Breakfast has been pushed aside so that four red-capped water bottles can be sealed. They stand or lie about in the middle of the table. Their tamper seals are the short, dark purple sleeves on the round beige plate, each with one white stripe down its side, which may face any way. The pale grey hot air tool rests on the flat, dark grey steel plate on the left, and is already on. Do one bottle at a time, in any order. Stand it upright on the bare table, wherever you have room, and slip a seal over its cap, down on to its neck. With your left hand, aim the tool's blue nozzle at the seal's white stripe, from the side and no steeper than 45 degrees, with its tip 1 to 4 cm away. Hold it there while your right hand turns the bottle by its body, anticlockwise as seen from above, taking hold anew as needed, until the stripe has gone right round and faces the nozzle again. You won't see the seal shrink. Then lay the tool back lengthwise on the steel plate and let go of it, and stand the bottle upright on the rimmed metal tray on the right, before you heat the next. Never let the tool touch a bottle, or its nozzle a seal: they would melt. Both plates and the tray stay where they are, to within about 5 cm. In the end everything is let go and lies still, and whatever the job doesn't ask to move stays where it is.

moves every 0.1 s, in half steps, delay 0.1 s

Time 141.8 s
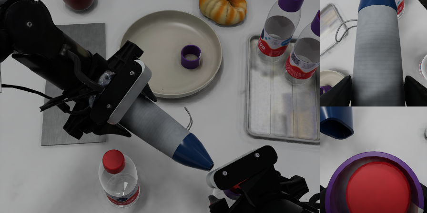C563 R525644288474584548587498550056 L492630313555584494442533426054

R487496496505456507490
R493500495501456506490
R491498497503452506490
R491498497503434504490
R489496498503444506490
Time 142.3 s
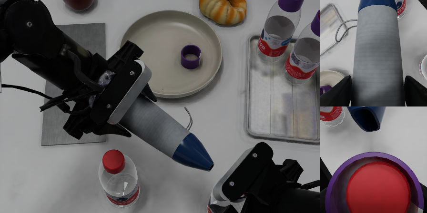C563 R524644287457583535564500577056 L492630313555584494442533426054

R489496496503434506490
R491498493501424504490
R491496493499418504490
R492498489499420504490
R494498489499438504490
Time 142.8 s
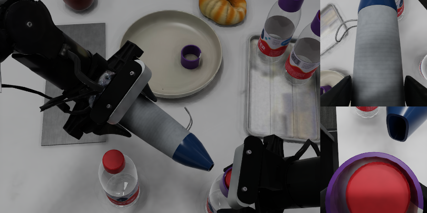C563 R523644287444583510518500598056 L492630313555584494442533426054

R496498488499452504490
R497498492498474502490
R499498492498488502490
R499498494496496503530
R499500494496498503530
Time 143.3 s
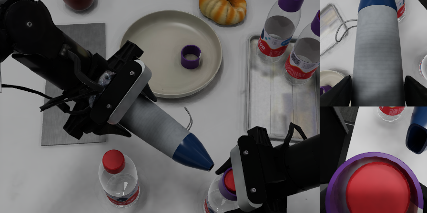C563 R522644287443582496493500600059 L492630313555584494442533426054

R498500498498524502522
R501502504500550502500
R501502506500586502500
R502502510500608502500
R504502512500614500500
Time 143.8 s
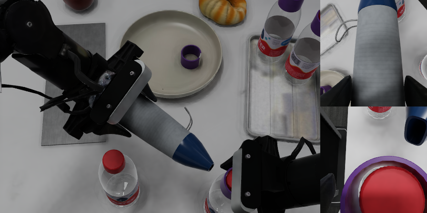C563 R522644285444582511520501598085 L492630313555584494442533426054

R506498513501590504500
R514504510500572500500
R512502510502558500500
R506498509505548503500
R505500505504542501500
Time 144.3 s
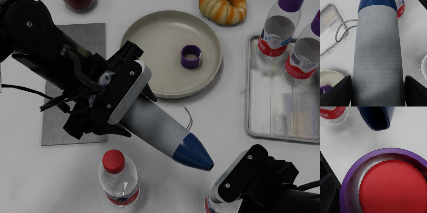C563 R523645286460584537569502572085 L492630313555584494442533426054

R505498505504540501500
R504494510507540505500
R503498506505548503500
R503496506505552505500
R507500503503568504500
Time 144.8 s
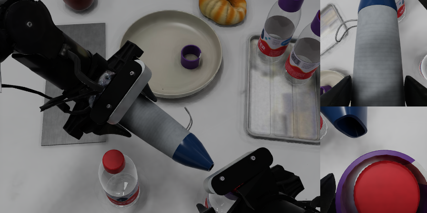C563 R523645287473583549587499549085 L492630313555584494442533426054

R507498507505580503500
R507496507505572503500
R509496507502558502500
R507498503502532500500
R504500499500514500500
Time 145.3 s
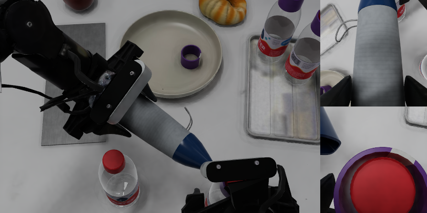C563 R524644288497582558600500506085 L492630313555584494442533426054

R500502498
hold
hold
R500502502500500500460
R501500504500500500460
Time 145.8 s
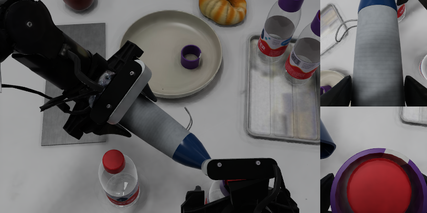C563 R525644288499581558600500502077 L492630313555584494442533426054

R500500502500500500465
R498500502500500500480
R498496502500484500480
R496492501500468500480
R494492501500442500490
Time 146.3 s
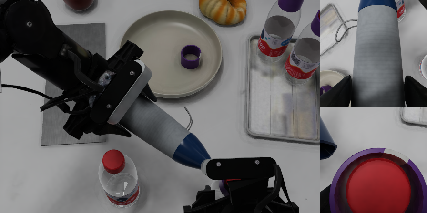C563 R524644288497582558600499506056 L492630313555584494442533426054

R494494499500424502490
R491498493498420502490
R485494496503430504490
R489498492501442504490
R489498494503450506490
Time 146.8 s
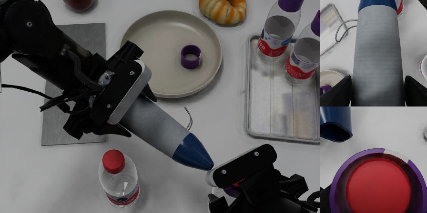C563 R525644289475584548587498549056 L492630313555584494442533426054

R489496496505462507490
R493500495503462504490
R491496497503458506490
R493498497501444504490
R491496497503448506490
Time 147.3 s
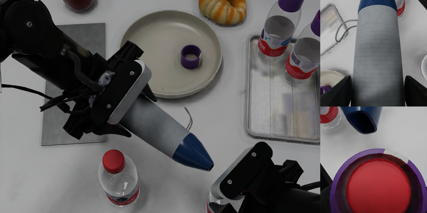C563 R524644288459583538567500574056 L492630313555584494442533426054

R489496496503436506490
R489496494501426506490
R491496493499422504490
R491496491499424504490
R492498489499442504490
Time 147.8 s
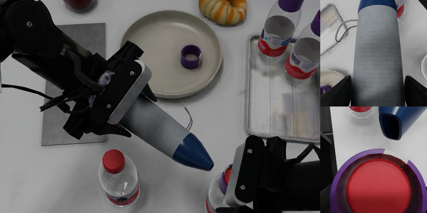C563 R523644288445583514525500597056 L492630313555584494442533426054

R494498491499456504490
R497498492498474502490
R499498494498488502490
R499498494498496502530
R499498494498498502530
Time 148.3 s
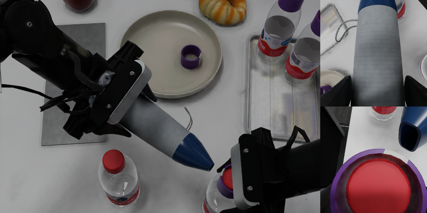C563 R522644287443582501502501600059 L492630313555584494442533426054

R499500496498498502522
hold
hold
hold
R502502502 L486502512
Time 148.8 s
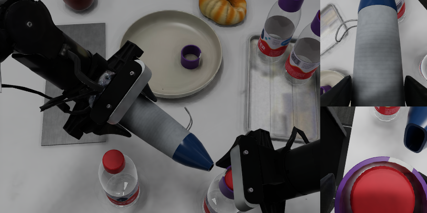C563 R522644286442582499500501600084 L492630313555584494442533426054

R503504504 L470502525500496500490
R503504504500502500460 L455508536493476507490
R500500502500502502460 L449514538488456516490
R498500502500502502465 L449520536483430521490
R498500500500502502480 L449522536483414523490
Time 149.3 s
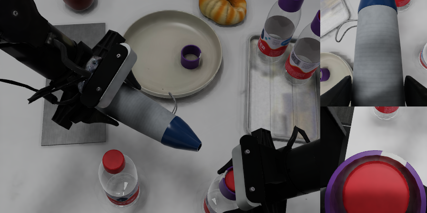C563 R522645287443582499500501600056 L486631318551586498452527416054

R494466503503500504480 L451522536490404516490
R490434504503500508480 L455520536498400511490
R494418513503510504490 L459526535504402501490
R502414524504520499490 L459528537507402495490
R518432560509550492490 L463530546504404489490
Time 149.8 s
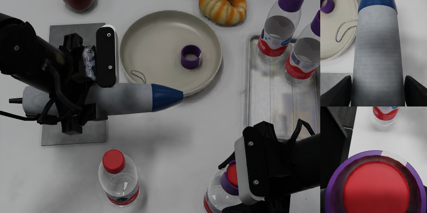C563 R522638288442582500502502600056 L476638324534592520513516402054

R531444592515574490490 L466528554502404488490
R540452611515592494490 L468526564500404486490
R544450621518600497490 L467532570498404486490
R543448619517600503490 L463534575498404486490
R543446617517598507490 L462530581500404486490
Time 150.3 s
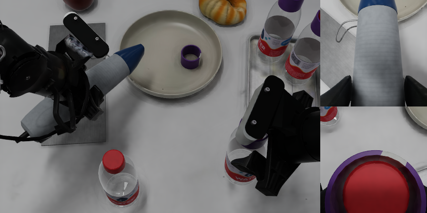C563 R530632303457586527551498586056 L467646333518592535574511434054

R545450614516594510490 L463530585506406485490
R543454615516592512490 L461534583508408487490
R542456613516588512490 L463544571510424488490
R542454609516586512490 L467550560511438490490
R547458602513588508490 L480554540509462494490
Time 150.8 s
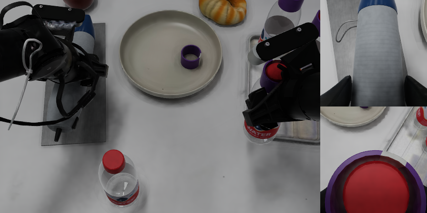C563 R540630322483587547593498537056 L459656347499591541600504494054

R550462595511590504490 L492552528509480494490
R551466593515590504490 L503540518510494496490
R551466593521590503490 L504532510506502499490
R544466584527578502490 L503518506504504499490
R536466573531568501490 L503506504504506501490
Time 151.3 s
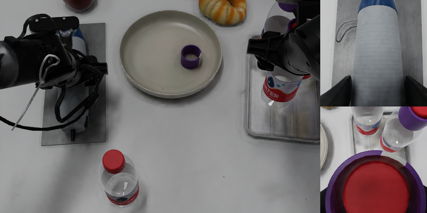C563 R552631339517586548596496473056 L457665351494590543600502509054

R519480556529542502490 L500502502504506501534
R505492542525522502490 L498502500502506502534
R493498532521504503490 L500502500502506502525
R484500527519496505490 L498504498500504502507
R483502521515492504490 L497488496
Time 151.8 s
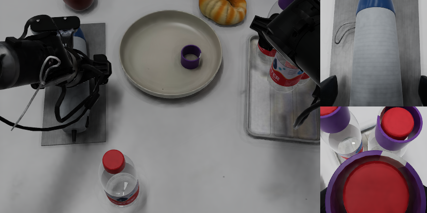C563 R556635346531581549585498448056 L457665352495589544600501509086

R485504519512492502490 L497470496
R486502516512494502490 L496446499
R488500516512494502490 L493432497
R488492516512494502490 L491430495499504506500
R488488516512494502490 L491432493499504506500
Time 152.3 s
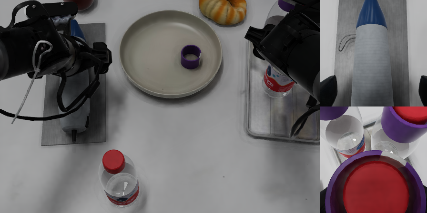C563 R555641347531581549586499448056 L459656353497589546600499508087

R493502505504496501490 L491446491499502506500
R497518492498500500490 L492458491
R497510494498500500523 L495480493
R497498496500500500523 L497494492499504504500
R497498496500500500517 L497502494499504504500
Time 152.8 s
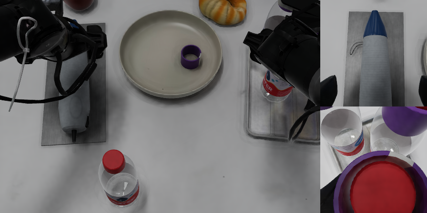C563 R555644346531582549586499448069 L458646353496589545600500509087

R496500499 L497502494
R491482491 L495502495
R487464484 L495502495
R477436471 L495502495
R470410462 L495502495
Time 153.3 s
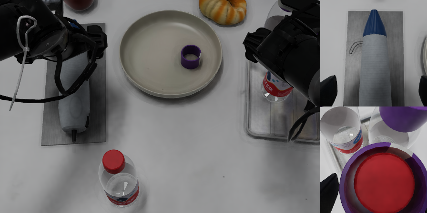C563 R555642344532582547585497448078 L458645352496589545600500509087

R465422457502502500500 L495504495
R464444455499504496500 L497504494
R451482469497504496500 L497506494
R439504485499504496500 L497506496
R412522520500498498487 L495506497
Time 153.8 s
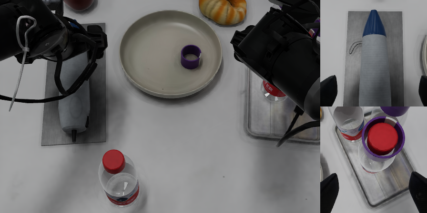C563 R547632337534582545584494447078 L458645352496589545600500508087

R396534545500492500487 L495506497
R390540572502486502486 L495506497
R394542586505484505492 L495506497
R404548596505484505494 L495506497
R413552599505482505500 L495504497
